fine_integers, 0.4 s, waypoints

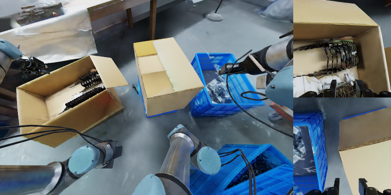R 371 -368 778, 47 -1 -88, 3 100 1, 34. L 492 648 656, 39 -39 -83, 32 -79 52, 34. Camera 69 -3 1108, 45 1 -89, 1 -100 0
37068,-36763,77846,356,26486,10,3385,49197,64786,65605,25459,5825,4195,3449

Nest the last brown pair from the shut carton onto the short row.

37026,-36778,77892,379,26499,148,3417,49060,64813,65982,25463,5824,4194,3381
